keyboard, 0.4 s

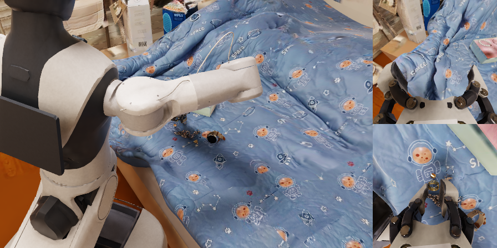R -44 983 1112, -14 87 47, 95 -2 32, 21. L -379 826 1298, 52 25 82, 85 -3 -53, 126. Camera 1041, 0 67 74, 100 0 0

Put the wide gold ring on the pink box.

R> d14 r26 w32 k5 l2 x11
